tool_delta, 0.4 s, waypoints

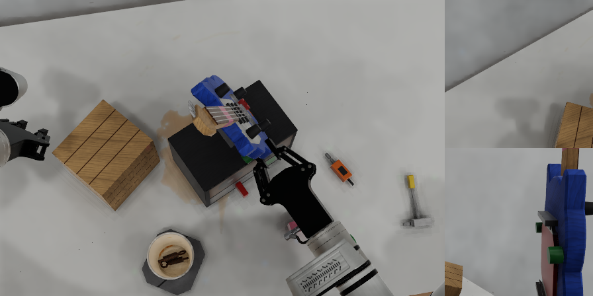R 61 841 247, -55 1 83, 78 -36 52, 18. L -260 792 260, 7 89 44, 93 11 -36, 23. Camera 1037, 0 96 29, 100 0 0

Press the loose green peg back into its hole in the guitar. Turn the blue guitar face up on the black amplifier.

R479506500490492407482 L500500500500500500501
